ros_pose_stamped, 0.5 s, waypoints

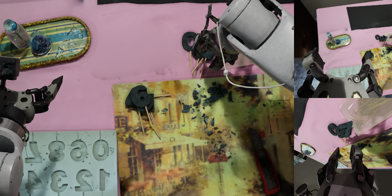R 511 -158 80, 5 19 -98, -64 -75 -18, 34. L 458 228 236, 81 -16 -57, -18 -98 1, 121. Camera 218 12 1163, 18 -2 -98, -8 -100 0
right_pose: {position: {x: 0.5107, y: -0.1580, z: 0.0800}, orientation: {x: -0.935, y: 0.340, z: 0.008, w: 0.101}}
right_gripper: {position: 0.0338}
left_pose: {position: {x: 0.4584, y: 0.2285, z: 0.2356}, orientation: {x: 0.881, y: -0.078, z: 0.464, w: 0.048}}
left_gripper: {position: 0.1206}

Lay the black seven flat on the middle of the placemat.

right_pose: {position: {x: 0.5226, y: -0.1756, z: 0.0649}, orientation: {x: -0.909, y: 0.409, z: -0.017, w: 0.082}}
right_gripper: {position: 0.0335}
